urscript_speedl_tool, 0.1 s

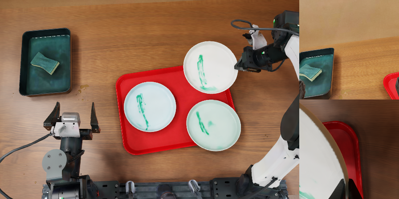R 293 781 358, -41 90 12, 91 41 4, 5. L -221 703 195, 0 9 100, 100 9 0, 97. Camera 888, -1 95 30, 100 1 0

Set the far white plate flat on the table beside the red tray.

speedl(in_tool([-0.036, 0.120, -0.037, -0.03, 0.05, 0.44]), a=5) # right
rq_move(255) # right
speedl(in_tool([0.000, 0.000, 0.000, 0.00, 0.00, 0.00]), a=5) # left
rq_move(0) # left
